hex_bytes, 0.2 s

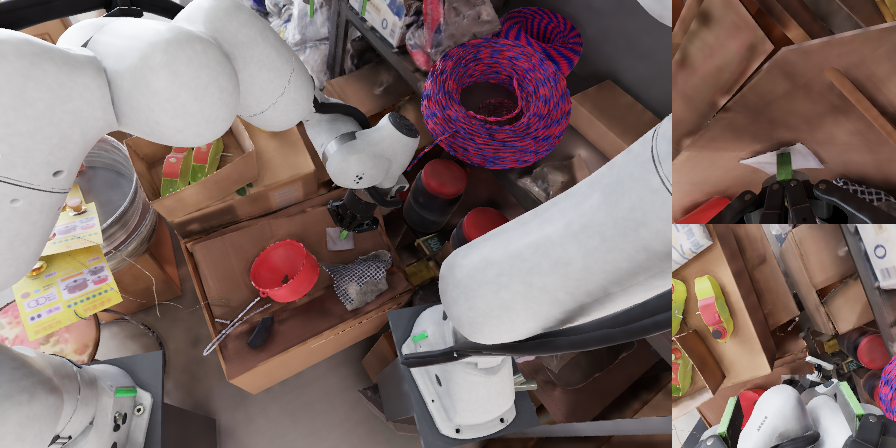R 36 414 663, -1 99 10, 98 -1 20, 87. L 92 839 452, -22 96 -15, 94 18 -29, 0. Camera 718, 8 87 49, 100 -9 0

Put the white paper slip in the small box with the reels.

8008008008008008000017F28017EF800800800FFD
